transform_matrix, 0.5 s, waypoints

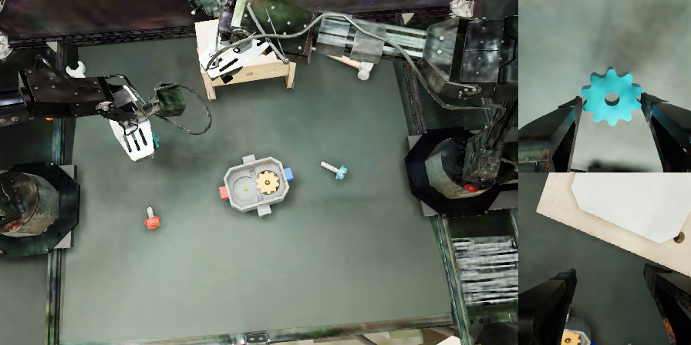R 222 -17 175, 29 7 -96, 50 -86 9, 59. L 113 206 77, 0 -1 -100, -94 -33 0, 51. Camera -172 -24 810, 26 -2 -97, -9 -100 -1
right matrix: 0.815 0.503 0.287 0.222 0.505 -0.860 0.070 -0.017 0.282 0.088 -0.955 0.175; gripper: 0.059
left matrix: 0.334 -0.943 0.005 0.113 -0.942 -0.334 -0.009 0.206 0.011 -0.001 -1.000 0.077; gripper: 0.051

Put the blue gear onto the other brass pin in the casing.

right matrix: 0.912 0.090 0.400 0.303 0.081 -0.996 0.041 -0.010 0.402 -0.005 -0.915 0.195; gripper: 0.060
left matrix: 0.317 -0.948 0.030 0.036 -0.943 -0.319 -0.101 0.060 0.105 0.004 -0.994 0.082; gripper: 0.038
